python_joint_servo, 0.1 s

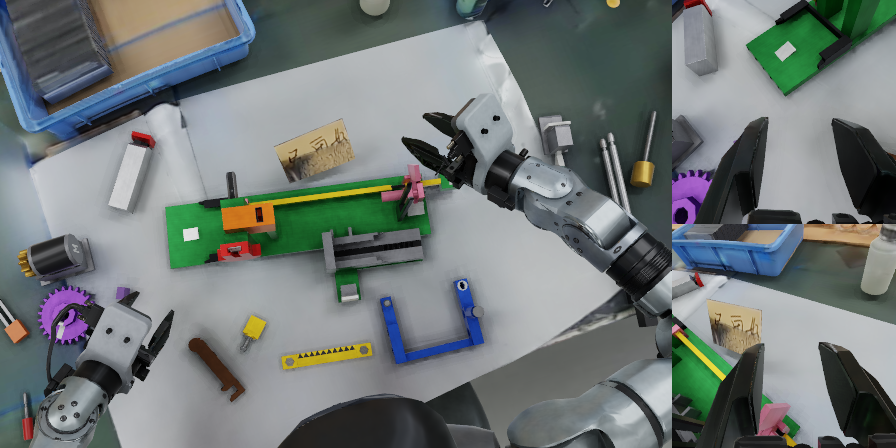R joints -34 -75 30 -9 80 13 11, 350 -161 126, 75 53 -41, 50 -85 -17, 35. L joints -12 108 -44 -19 -66 -14 -13, 251 210 66, 59 -48 -66, -72 -68 -14, 42. Camera 155 4 824, 17 -5 -98, -30 -95 0
right.servo_j([-0.590, -1.304, 0.524, -0.160, 1.392, 0.225, 0.191])
right.gripper.move(0.035)
left.servo_j([-0.214, 1.887, -0.775, -0.325, -1.161, -0.240, -0.230])
left.gripper.move(0.042)

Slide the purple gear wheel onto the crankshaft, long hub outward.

right.servo_j([-0.584, -1.310, 0.524, -0.153, 1.387, 0.222, 0.195])
right.gripper.move(0.036)
left.servo_j([-0.252, 1.899, -0.734, -0.262, -1.180, -0.120, -0.307])
